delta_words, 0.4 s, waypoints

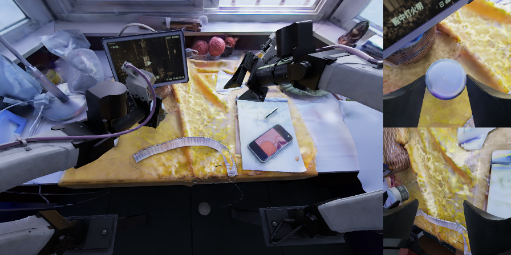R 153 422 349, -48 73 49, 79 60 -11, 74. L -118 446 295, 39 45 80, 90 0 -44, 61. Camera 547, 1 90 44, 100 -2 0

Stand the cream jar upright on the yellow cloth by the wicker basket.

R right 44 down 24 away 68 tipnear 17 cw 35 tipleft 4 close 22 L left 8 down 51 away 23 tipnear 1 ccw 8 tipleft 1 close 42
